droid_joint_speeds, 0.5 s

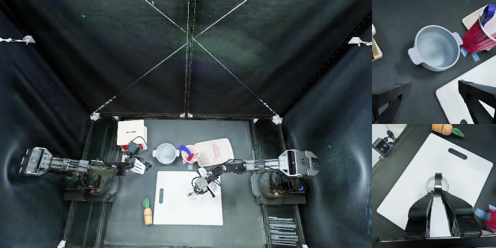R joints -8 -2 40 65 30 -91, -49 -56 110, -39 59 -71, 84 54 -2, 13. L joints 2 -34 61 47 34 -100, 95 204 132, 42 -54 -73, -46 -82 34, 62. Camera -211 20 1212, 44 -1 -90, 1 -100 2

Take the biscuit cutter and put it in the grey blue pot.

[0.33, -0.42, 0.12, -1.20, -0.32, 1.76, 1.00, -0.19, 0.32, -0.27, 0.10, -0.11, 0.18, 0.10]
